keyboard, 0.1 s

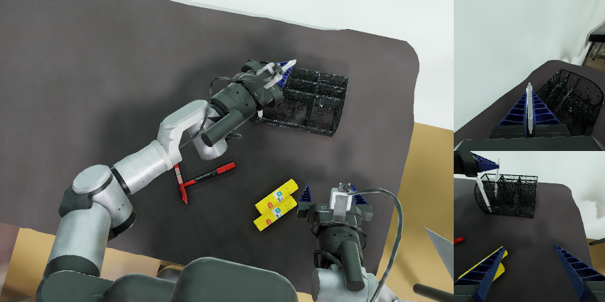R 246 1188 92, 4 60 80, 100 -1 -4, 103. L 144 1145 382, 73 30 62, 60 15 -78, 12. Camera 1278, 0 99 15, 100 0 0

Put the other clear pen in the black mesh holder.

L> f2 x12
